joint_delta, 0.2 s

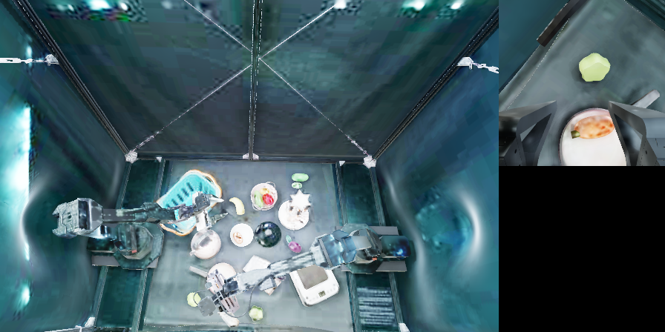R joints 17 35 -20 2 38 -20, -200 132 115, -20 55 -81, 82 55 17, 55. L joints 18 -16 60 -2 -23 1, 121 107 175, 30 -88 -36, 95 32 -2, 55. Camera -231 14 1256, 45 -1 -89, 2 -100 2

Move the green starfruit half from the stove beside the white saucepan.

R500495499505493496501
